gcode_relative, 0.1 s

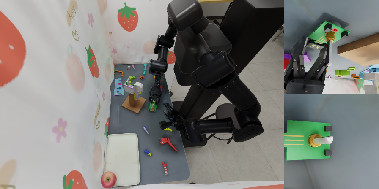R 169 21 16, 16 47 -87, 94 -34 -1, 47. L 103 111 70, 32 -85 -42, 11 -40 91, 64. Camera 323 575 956, -5 -56 -83, -100 10 0

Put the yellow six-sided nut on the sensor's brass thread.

T1 G91 G1 X0.3 Y0.3 Z0.4 A0.1 B0.0 C-0.2 S50.2
